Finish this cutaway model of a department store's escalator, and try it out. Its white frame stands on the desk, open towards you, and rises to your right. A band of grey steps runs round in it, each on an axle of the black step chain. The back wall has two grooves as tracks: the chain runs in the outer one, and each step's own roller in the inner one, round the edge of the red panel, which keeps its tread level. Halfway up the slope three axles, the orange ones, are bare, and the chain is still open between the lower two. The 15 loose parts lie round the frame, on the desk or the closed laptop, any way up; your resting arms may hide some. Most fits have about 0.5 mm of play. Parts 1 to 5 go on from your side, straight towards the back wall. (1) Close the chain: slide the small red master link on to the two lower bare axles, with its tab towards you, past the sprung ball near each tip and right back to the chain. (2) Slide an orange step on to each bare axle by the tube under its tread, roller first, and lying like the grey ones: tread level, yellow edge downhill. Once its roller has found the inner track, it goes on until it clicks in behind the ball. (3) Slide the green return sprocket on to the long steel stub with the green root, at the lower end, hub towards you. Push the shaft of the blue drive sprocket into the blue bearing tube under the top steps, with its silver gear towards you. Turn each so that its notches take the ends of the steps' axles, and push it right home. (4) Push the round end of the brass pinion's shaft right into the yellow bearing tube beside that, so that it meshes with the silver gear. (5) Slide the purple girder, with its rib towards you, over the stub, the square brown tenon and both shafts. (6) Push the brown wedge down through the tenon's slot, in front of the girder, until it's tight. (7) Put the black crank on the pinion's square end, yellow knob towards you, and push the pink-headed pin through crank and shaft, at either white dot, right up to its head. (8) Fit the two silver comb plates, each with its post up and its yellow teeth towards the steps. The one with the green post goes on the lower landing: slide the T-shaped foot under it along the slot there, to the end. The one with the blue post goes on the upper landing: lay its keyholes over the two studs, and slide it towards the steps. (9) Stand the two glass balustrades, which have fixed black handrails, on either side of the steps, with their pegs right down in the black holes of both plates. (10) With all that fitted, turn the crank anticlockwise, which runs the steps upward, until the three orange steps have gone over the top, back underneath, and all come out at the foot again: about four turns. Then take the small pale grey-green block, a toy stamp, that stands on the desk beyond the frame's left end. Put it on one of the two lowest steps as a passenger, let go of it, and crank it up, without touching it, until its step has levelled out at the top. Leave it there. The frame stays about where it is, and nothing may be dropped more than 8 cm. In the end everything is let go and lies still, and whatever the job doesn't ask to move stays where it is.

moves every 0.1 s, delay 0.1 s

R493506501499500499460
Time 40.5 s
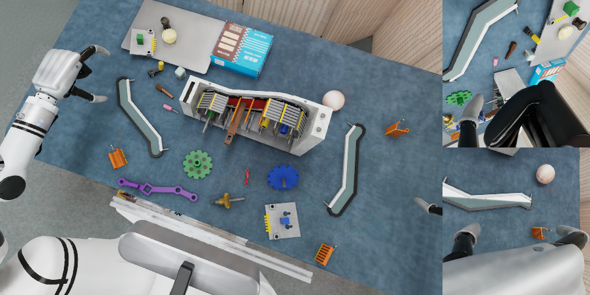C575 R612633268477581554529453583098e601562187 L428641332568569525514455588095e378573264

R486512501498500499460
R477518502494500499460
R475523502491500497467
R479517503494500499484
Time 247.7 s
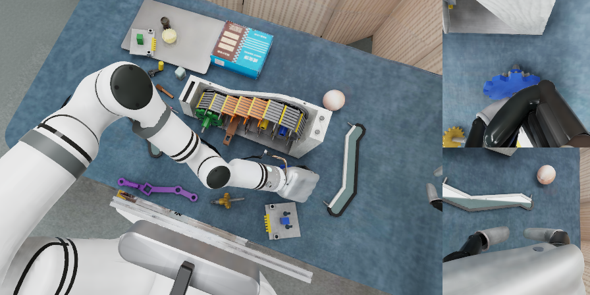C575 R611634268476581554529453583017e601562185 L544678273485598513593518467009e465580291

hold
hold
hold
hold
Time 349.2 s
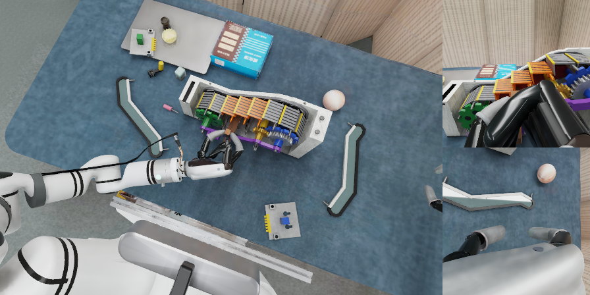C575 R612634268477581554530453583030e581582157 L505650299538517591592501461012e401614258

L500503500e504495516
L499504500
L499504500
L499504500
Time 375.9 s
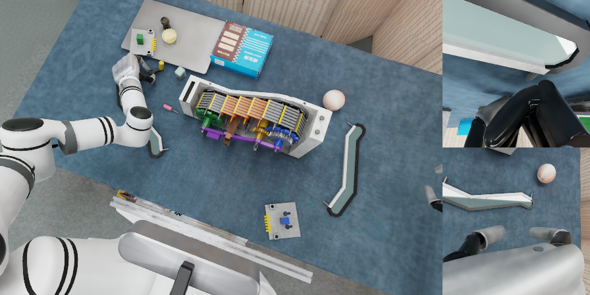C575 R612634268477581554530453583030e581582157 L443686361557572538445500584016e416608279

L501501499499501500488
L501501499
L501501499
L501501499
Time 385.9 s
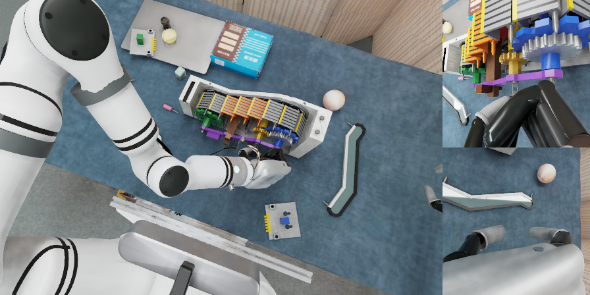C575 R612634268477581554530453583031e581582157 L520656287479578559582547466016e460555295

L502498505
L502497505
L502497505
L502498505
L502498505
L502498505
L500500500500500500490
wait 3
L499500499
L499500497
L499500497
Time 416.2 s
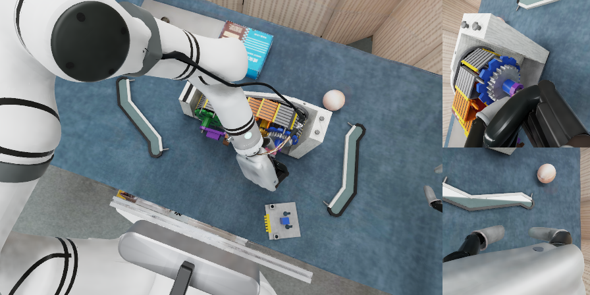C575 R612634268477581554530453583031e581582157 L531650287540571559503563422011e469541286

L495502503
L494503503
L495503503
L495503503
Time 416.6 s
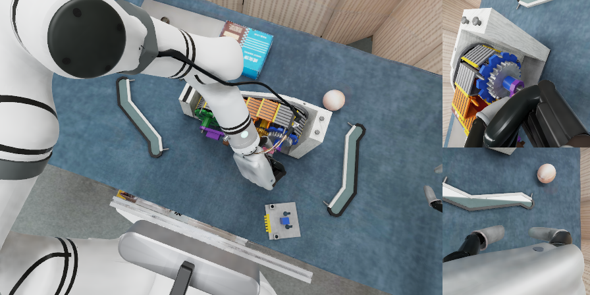C575 R612634268477581554530453583031e581582157 L529651288540571559503563422011e468542287

L494504503
L495503502
L497501501
L497501501
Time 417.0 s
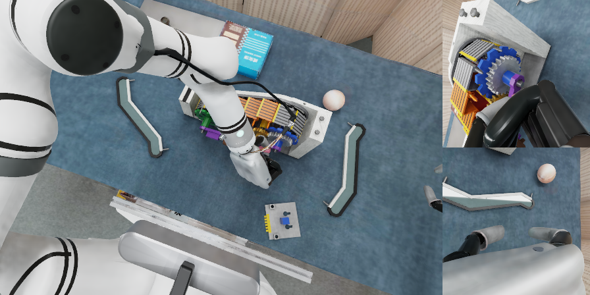C575 R612634268477581554530453583031e581582157 L527652289540571559503563422011e468542287

L497502502
L497502502
L498501501
hold
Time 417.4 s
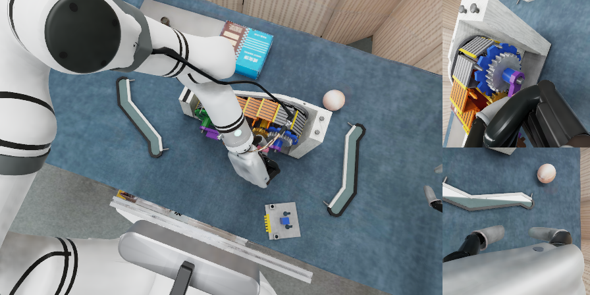C575 R612634268477581554530453583031e581582157 L527652289540571559503563422011e467542288

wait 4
L499500500500500500514
L499500500500500500514
L499501500500500500510
L501500500500500500505
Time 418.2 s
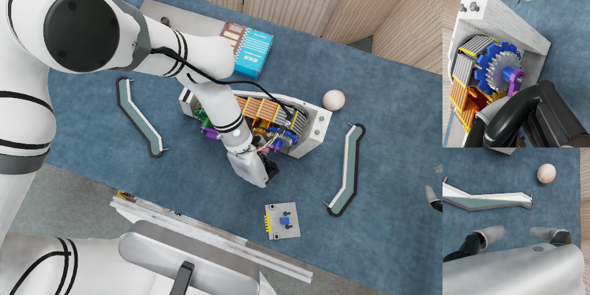C575 R612634268477581554530453583031e581582157 L526652289540571559503563422014e467542288

hold
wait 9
L495495493
L491489487
L482486490500496502515
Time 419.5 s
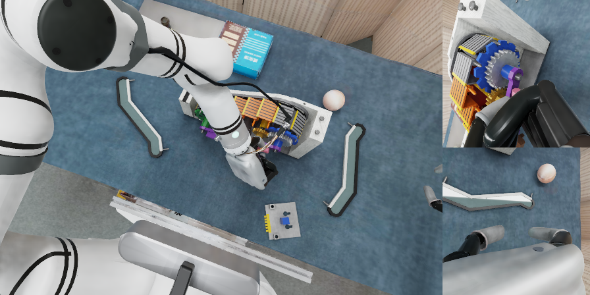C575 R612634268477581554530453583031e581582157 L524651286539571558503562422015e465539287

L476486497501492503515
L472493509501489505509
L471499520501486506500
L477501520501489505500
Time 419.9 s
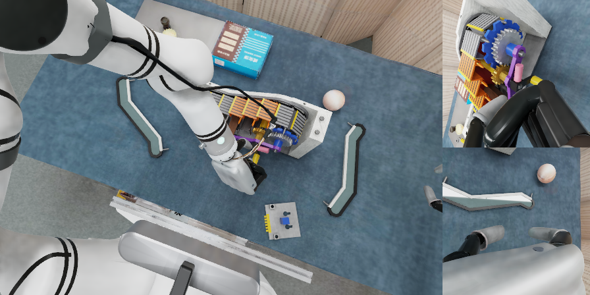C575 R612634268477581554530453583031e581582157 L513648288525573563510563423027e461532286

L477501518501489505500e497493497
L473501520501487506500e497492496
L477501518501489505500
L478501519501488504500
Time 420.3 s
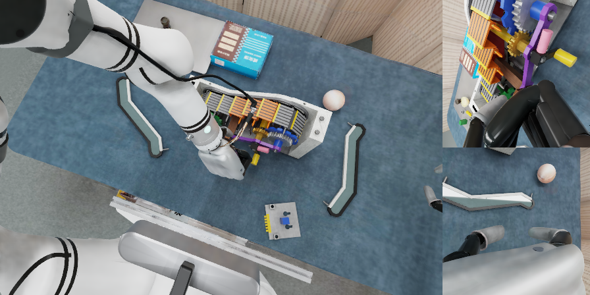C575 R612634268477581554530453583031e581582157 L504649295510574566517565425027e459530285

L474502520500486505500
L476502518500488504500
L477501518501488503500
L473502521501485504500
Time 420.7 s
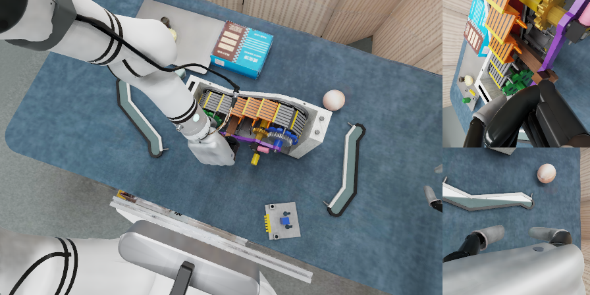C575 R612634268477581554530453583031e581582157 L494649301494575566526565429027e457528285

L478501518501489504500e500498499
L478501517500488504500e501499498
L475502519500485504500
L482501515501489503500
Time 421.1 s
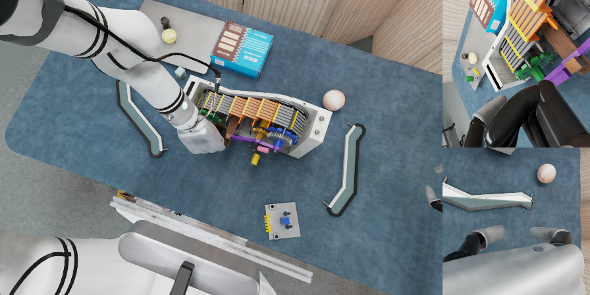C575 R612634268477581554530453583031e581582157 L484650308476574563535567435027e456528286

L481500516501488502500
L477501520501484503500
L471502524501480504500
L473501523501481503500
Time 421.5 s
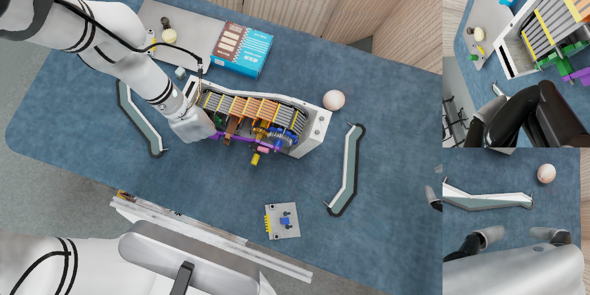C575 R612634268477581554530453583031e581582157 L475651315460572557545569444027e454528286

L473501522501481502500
L474501522502481502500
L476500521502481502500e501503502
L477500521501481501500e502504502
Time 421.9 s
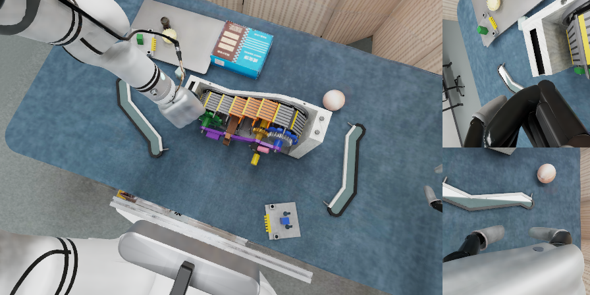C575 R612634268477581554530453583031e581582157 L464651323444570544557572459027e452529288

L478501519501481500500
L478502517501481500500
L478501518501481500500
L479500519501481500500
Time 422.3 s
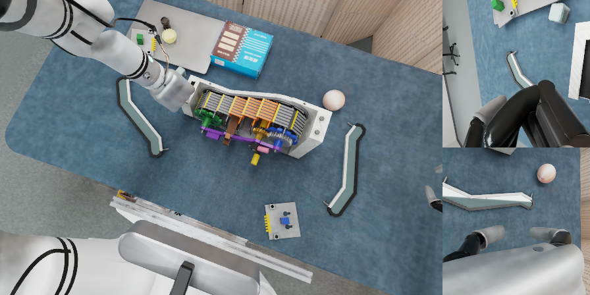C575 R612634268477581554530453583031e581582157 L455652330434570528566572477027e452531289

L480501518501481499500
L481501517502482498500
L480501517502481498500
L481501517501481498500
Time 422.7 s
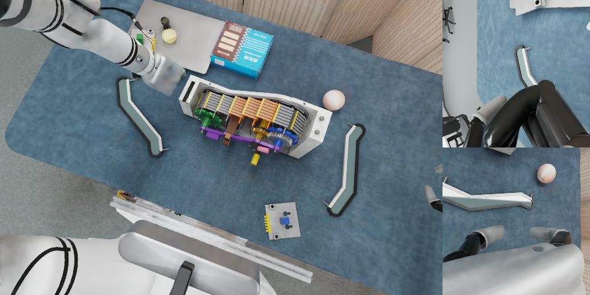C575 R612634268477581554530453583031e581582157 L448652336431571510571570497027e449533291

L482500518502482497500
L483501516502482497500
L483501516502481496500e497507505
L484501517502482496500
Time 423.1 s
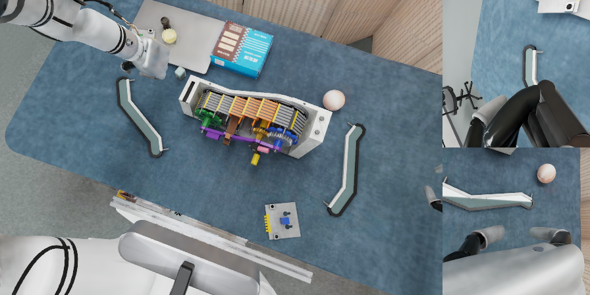C575 R612634268477581554530453583031e581582157 L441652343434575494573566518027e447536293

L485502515501481495500
L486501516502482495500
L486502516502483495500
L486503516502482494500
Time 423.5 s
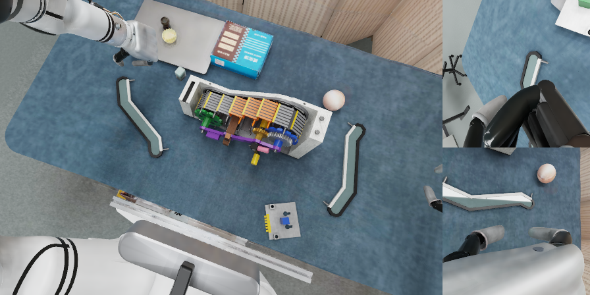C575 R612634268477581554530453583031e581582157 L436653350444580479570560539027e444539295

L487503516503482494500
L488503516503483493500
L490503516503483492500
L489503516503483492500
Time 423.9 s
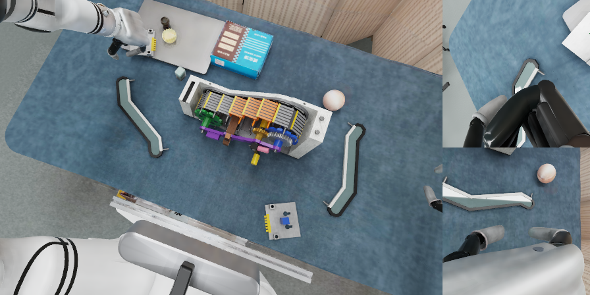C575 R612634268477581554530453583031e581582157 L431653356458586471564550558027e440542297

L491504516502483492500
L492505516502483491500
L493505516503484491500
L493506515503484491500
